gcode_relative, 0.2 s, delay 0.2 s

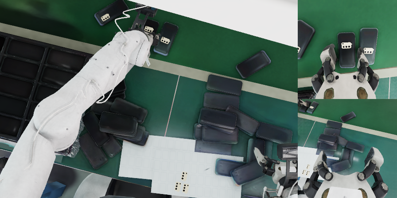R 354 -349 163, 78 22 -58, 27 -96 0, 120. L 655 110 13, 55 -6 -83, -12 -99 0, 65. Camera 237 2 1148, 17 4 -99, 24 -97 0

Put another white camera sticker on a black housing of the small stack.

T2 G91 G1 X-21.3 Y-6.7 Z24.6 A0.1 B-0.1 C0.1 S65.1
